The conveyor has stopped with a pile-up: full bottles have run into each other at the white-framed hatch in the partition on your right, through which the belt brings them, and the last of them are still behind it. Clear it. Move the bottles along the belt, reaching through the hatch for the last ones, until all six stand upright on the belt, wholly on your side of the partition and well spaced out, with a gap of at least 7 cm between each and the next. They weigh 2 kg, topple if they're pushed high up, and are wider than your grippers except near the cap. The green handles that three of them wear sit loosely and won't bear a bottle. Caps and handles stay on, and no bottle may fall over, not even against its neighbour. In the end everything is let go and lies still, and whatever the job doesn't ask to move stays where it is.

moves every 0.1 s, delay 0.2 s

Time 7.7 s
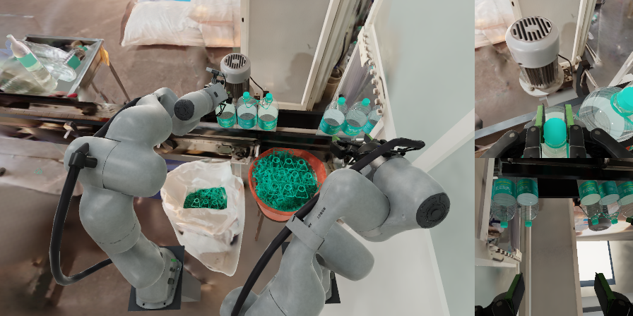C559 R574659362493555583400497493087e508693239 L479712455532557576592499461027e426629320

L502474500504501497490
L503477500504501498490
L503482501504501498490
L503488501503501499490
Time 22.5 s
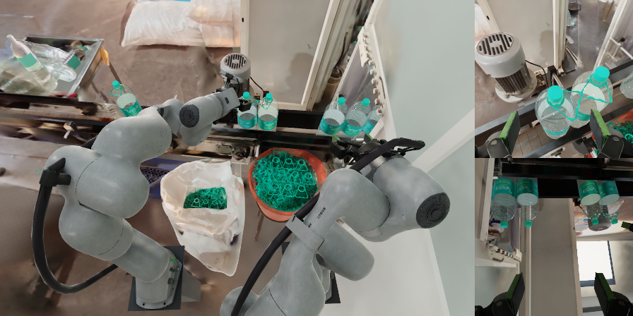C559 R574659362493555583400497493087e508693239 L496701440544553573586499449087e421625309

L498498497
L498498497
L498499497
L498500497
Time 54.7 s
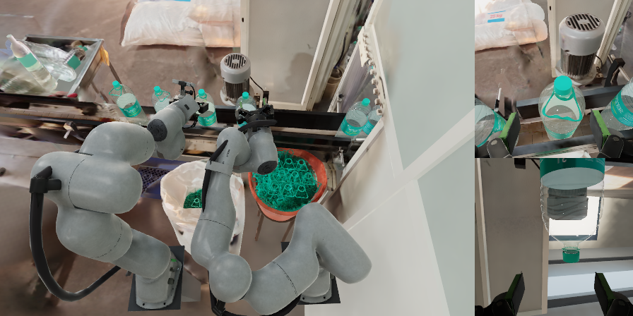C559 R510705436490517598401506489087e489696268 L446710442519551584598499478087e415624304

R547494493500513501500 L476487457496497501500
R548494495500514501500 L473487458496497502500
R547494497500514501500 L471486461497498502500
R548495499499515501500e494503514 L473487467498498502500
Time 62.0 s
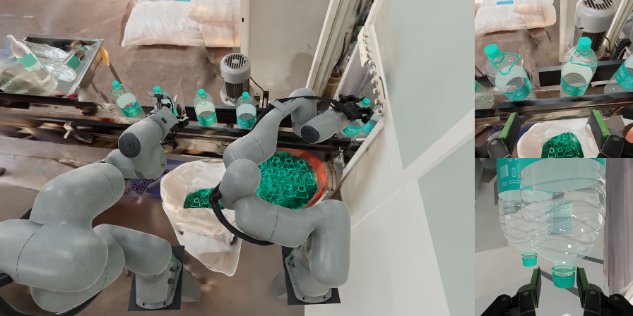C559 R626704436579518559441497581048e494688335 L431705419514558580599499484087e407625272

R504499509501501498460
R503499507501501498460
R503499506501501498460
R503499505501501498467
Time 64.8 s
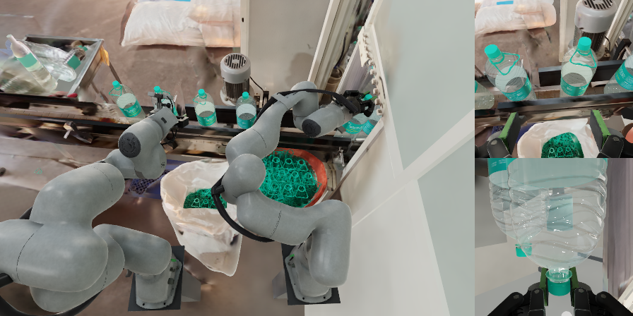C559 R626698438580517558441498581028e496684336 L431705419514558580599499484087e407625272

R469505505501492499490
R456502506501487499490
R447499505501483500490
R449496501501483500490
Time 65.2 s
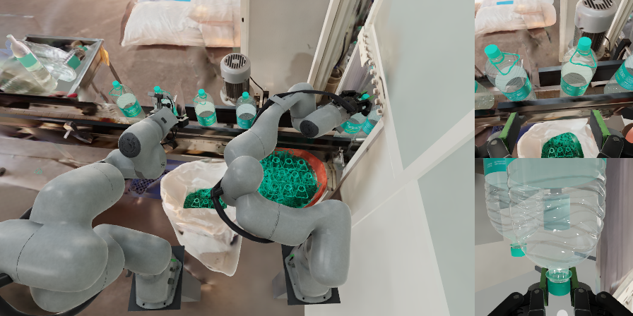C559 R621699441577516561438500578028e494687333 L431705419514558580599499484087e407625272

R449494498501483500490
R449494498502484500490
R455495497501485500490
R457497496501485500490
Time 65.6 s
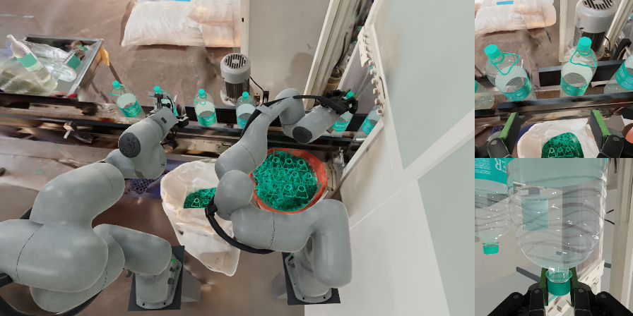C559 R605699444566516573426501567028e489691324 L431705419514558580599499484087e407625272

R457498497500485500490
R459498496501486500490
R458498496501486500490
R457498496501485500490
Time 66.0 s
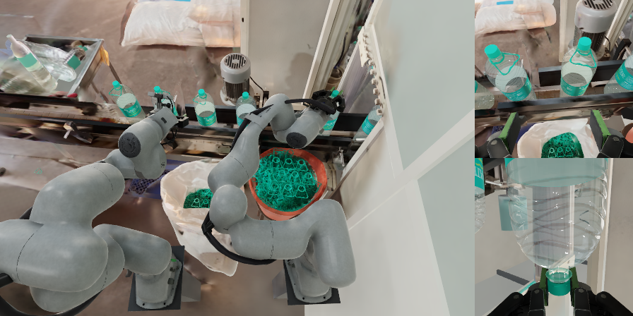C559 R591699447556516581417502556028e486695314 L431705419514558580599499484087e407625272

R459498497501485500490
R458497497501485500490
R457497496501485500490e497507467
R459497496501485500490e498504469
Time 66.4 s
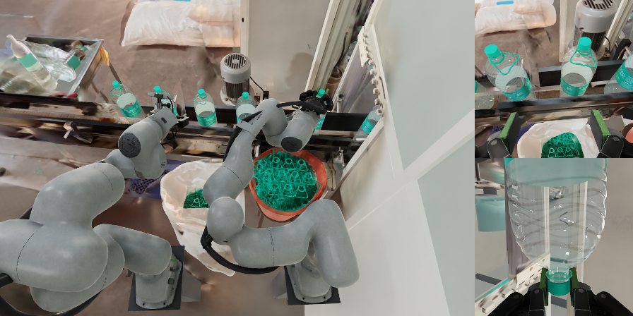C559 R577700449544517588411503545028e484697306 L431705419514558580599499484087e407625272

R458497496502485500490
R458497496501484500490
R462497496502486501490
R464496498502486501490
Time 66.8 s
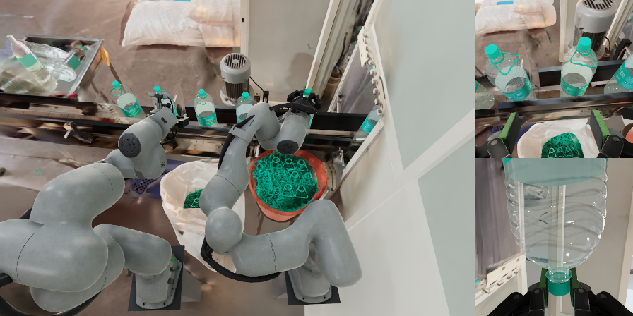C559 R562700450532517593405505532028e484698299 L431705419514558580599499484087e407625272

R466496500503486501490e500504482
R475497501504489500490e500504488
R483497502504491501490
R493502501504494501490
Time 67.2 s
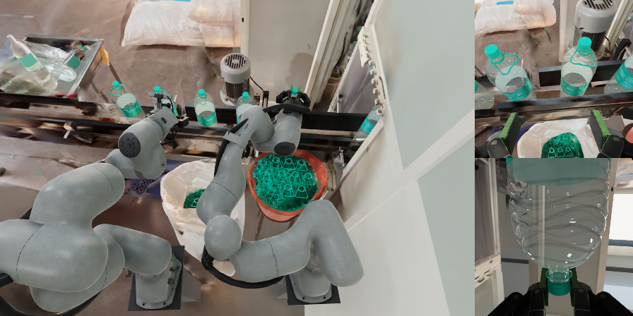C559 R550701452520517596402506520028e483700295 L431705419514558580599499484087e407625272

R499508502504496502490
R502513500503498502490
R503516500503498501490
R501515497503498501490
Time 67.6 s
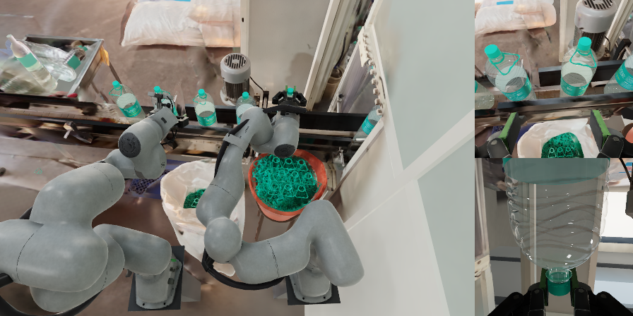C559 R548703453517516597402506516028e483701294 L431705419514558580599499484087e407625272

R501511495503498501490e500512494
R501511492e500508492
R502512491
R501514489
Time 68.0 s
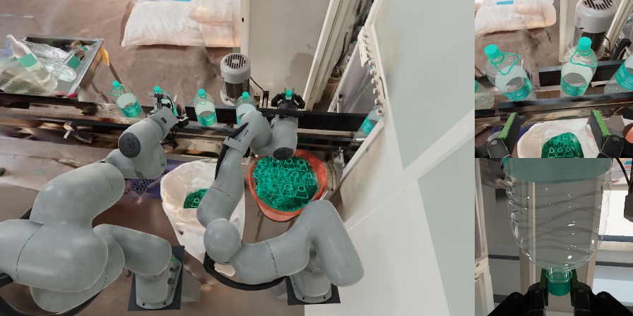C559 R547705453517513598401506516028e483705294 L431705419514558580599499484087e407625272

R501515487500499503490
R501517486500499503490
R501519485499499503490
R503518486499499503490
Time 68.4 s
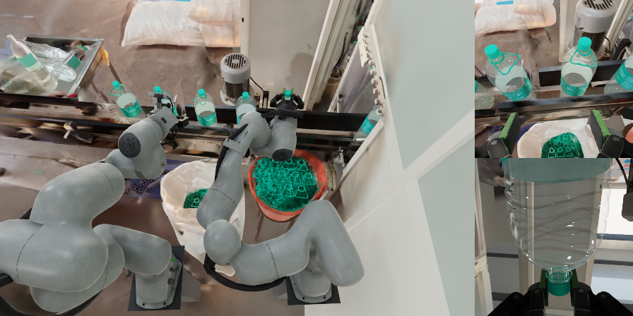C559 R545705453516512598401507515028e483706293 L431705419514558580599499484087e407625272

R504518487499499503490
R506518488499499503490
R506518489499499503490
R506518489499499503490
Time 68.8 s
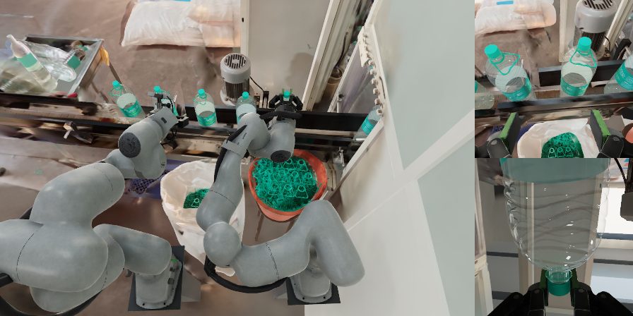C559 R544705452516512598401507516028e483706292 L431705419514558580599499484087e407625272

R506518489498499504490
R505518489498499503490
R503518492497499502490e501501492
R500517496497498501490
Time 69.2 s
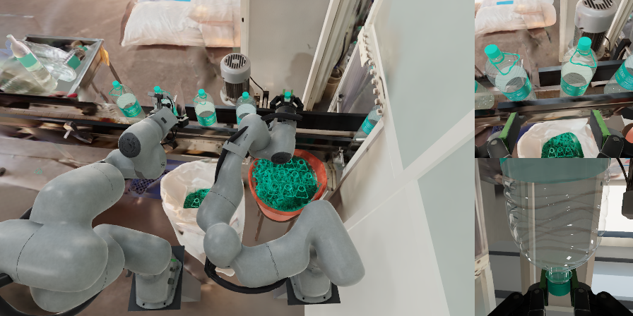C559 R546706450517510598402505517028e484707291 L431705419514558580599499484087e407625272

R499517500496498501490
R499516503496498501490
R499516504496499501490
R498516504497499501490
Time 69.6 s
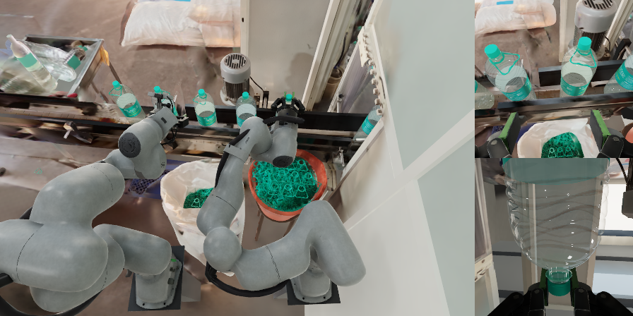C559 R546706448516510598401504516028e484707289 L431705419514558580599499484087e407625272

R498516504497499501490
R498516504497499501490
R499512503497500501540
R499508501498500500540
R500503500499501500540
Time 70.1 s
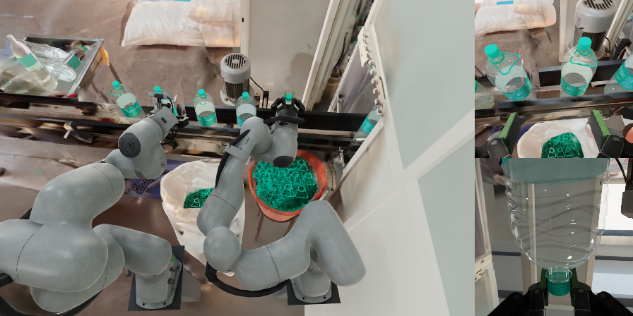C559 R546706448516510598401504516028e484707289 L431705419514558580599499484087e407625272

R501497498500501500540
R500494493501501500540
R499493488501501500528
R497491474501502500516
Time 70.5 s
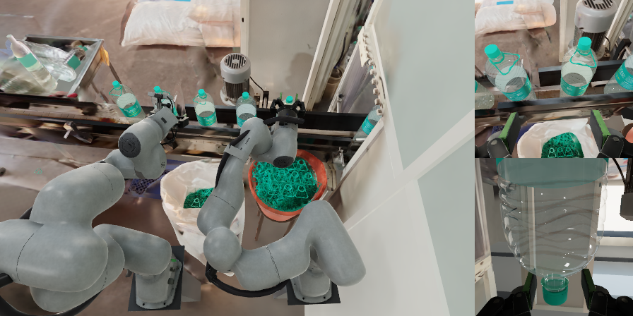C559 R546707448516511598401505515071e484707288 L431705419514558580599499484087e407625272

R496489461
R497489465
R508490462500505501500e507496465
R521492463500509501500e507494471
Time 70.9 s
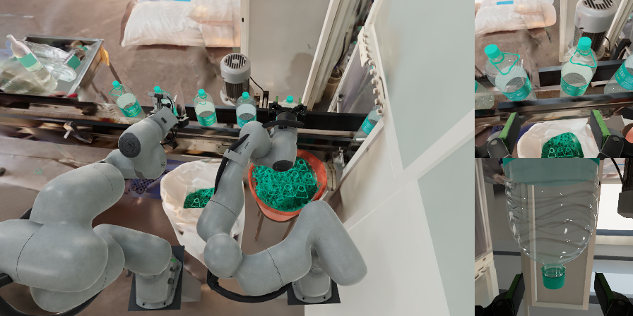C559 R544705441516509598401505515087e485707282 L431705419514558580599499484087e407625272

R529493466499511501500
R538495476499513501500
R544497484499514502500e498495507
R547499491499515502500e495496517
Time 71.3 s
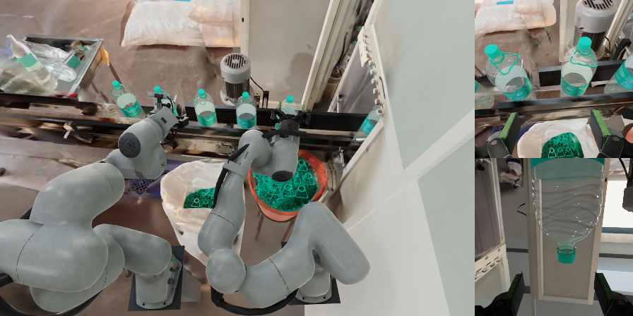C559 R550703431522508597403504522087e486707274 L431705419514558580599499484087e407625272

R551500495499517502500
R554501499499519501500
R553502501499520501500
R552503502499521502500
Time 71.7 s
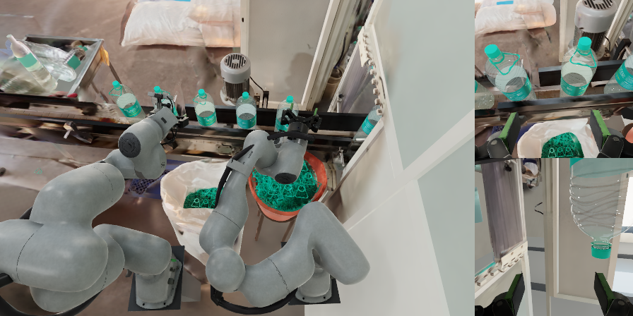C559 R561701428532507594405502532087e486707276 L431705419514558580599499484087e407625272

R551504504499522502500e493488548
R545505505498520502500e494486547
R546505505499521503500
R547504504499521503500
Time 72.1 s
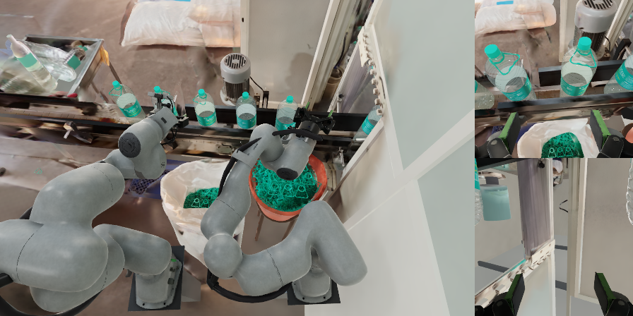C559 R577701427548506587412501548087e484708286 L431705419514558580599499484087e407625272

R542503504499520503500
R544504504499520504500
R546504504499521505500e506458557
R542504504499520505500
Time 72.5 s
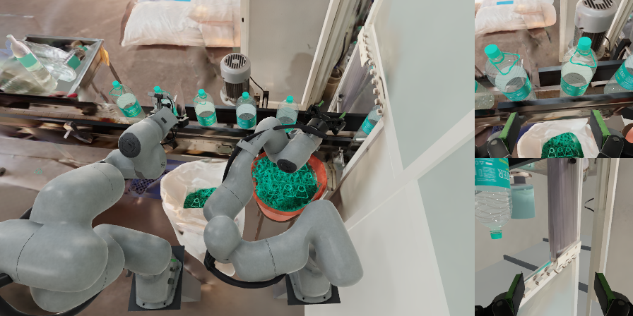C559 R592701427565505576424501565087e484706300 L431705419514558580599499484087e407625272

R544503504500520505500
R545502505500520505500
R544500506500519504500
R546498508501519504500
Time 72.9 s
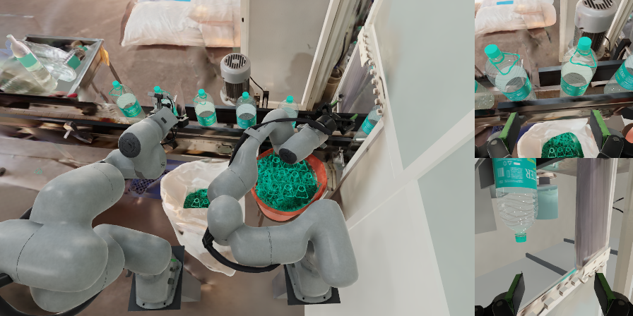C559 R605702426577505563436499577087e485701314 L431705419514558580599499484087e407625272

R547497509501519505500
R546495510501518504500
R544494511501516504500
R540492512501514504500
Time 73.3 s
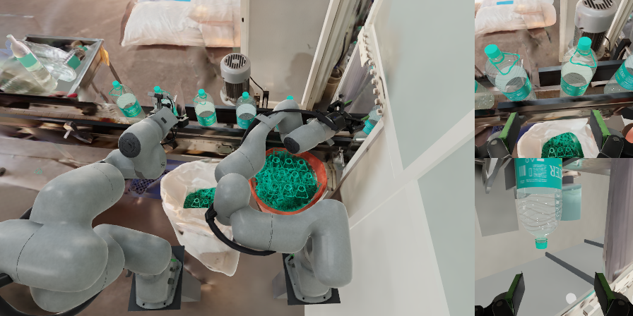C559 R619703426587506550450499587087e491696329 L431705419514558580599499484087e407625272

R534491511501511504500
R527490510501509503500
R521489509501508502500
R516488508501507502500
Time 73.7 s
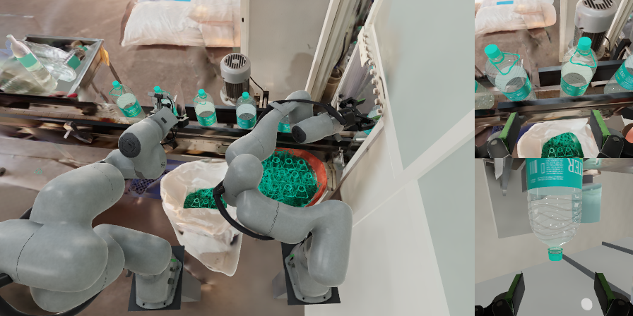C559 R631704428591508540460496592087e498692341 L431705419514558580599499484087e407625272

R512488508500505501500
R511487508500505501500
R511487507500504501500
R511486506500504501500
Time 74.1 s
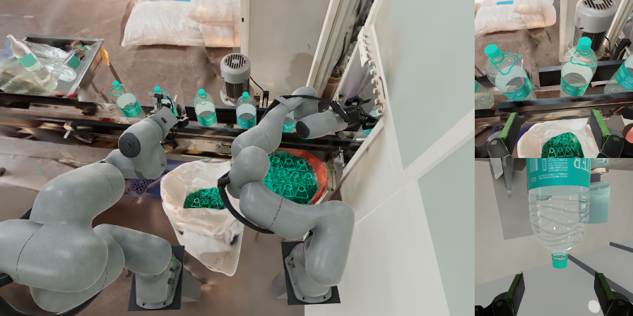C559 R635705429593508536464496593087e501690346 L431705419514558580599499484087e407625272

R512486506500504502500
R511486506500504502500
R508486505500504502500
R505486505500503501500
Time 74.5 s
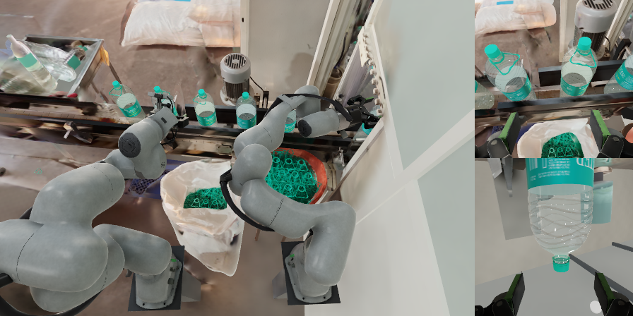C559 R638705430593508535465495594087e503690349 L431705419514558580599499484087e407625272

R503486504500503501500
R502486504
R501486504
R502488504
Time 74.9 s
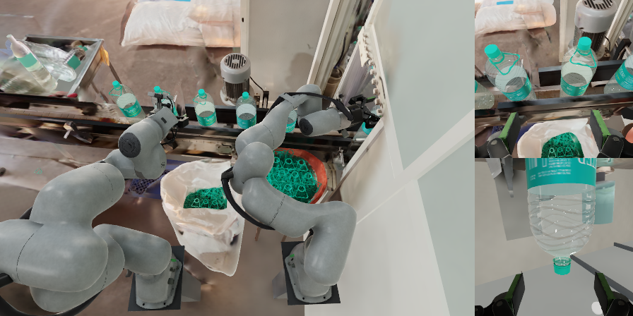C559 R638704430594507534466496594087e505689350 L431705419514558580599499484087e407625272

R503492502501502503500
R503497501501501503500
hold
R499502499
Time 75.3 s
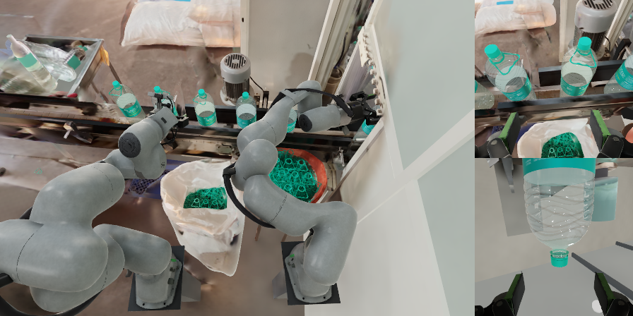C559 R639701431594508532468496595087e506686351 L431705419514558580599499484087e407625272

R497502499
R497502500
R497501500
R498499500
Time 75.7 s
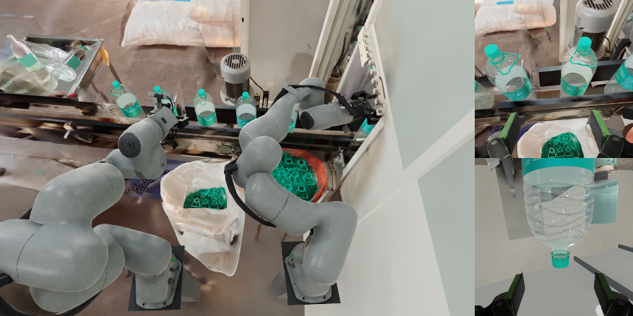C559 R639701431594510532469494595087e508683351 L431705419514558580599499484087e407625272

R498497500
R499497499
R499497499
R500497499
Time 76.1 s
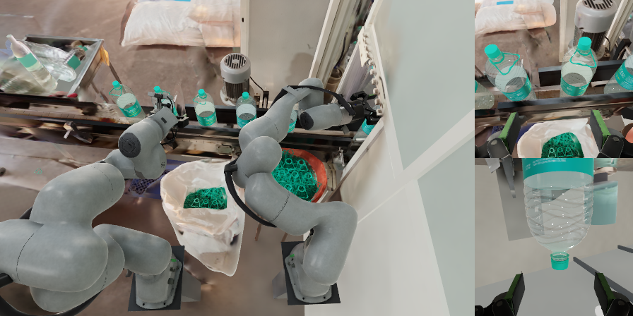C559 R639702431594510532468495595087e507683351 L431705419514558580599499484087e407625272

R500497498
R501497498
R501498498
R501499498
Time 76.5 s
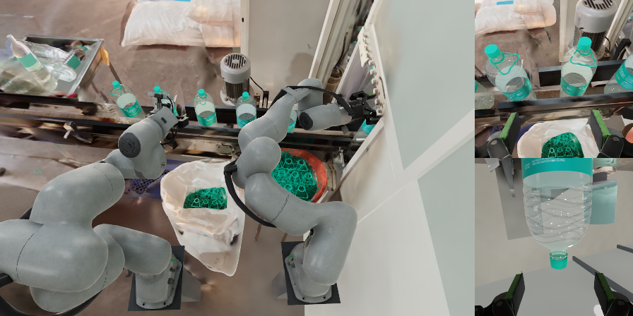C559 R638701431594509532468496595087e507684351 L431705419514558580599499484087e407625272

hold
hold
hold
hold
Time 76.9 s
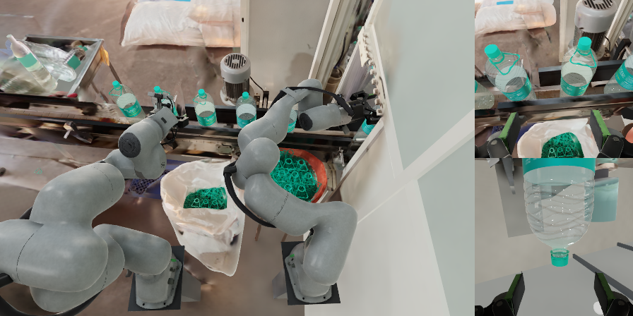C559 R639701431595508532469495595087e507685351 L431705419514558580599499484087e407625272

R500502501
R500502501
R500502501
hold
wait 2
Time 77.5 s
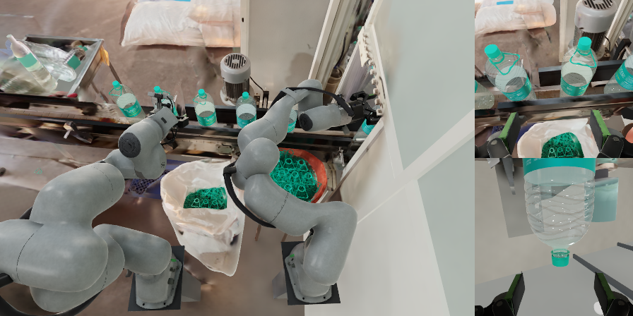C559 R639701431594508532468495595087e507685351 L431705419514558580599499484087e407625272

hold
R513501506500500501478
R526502511500500501478
R537503513500501501461
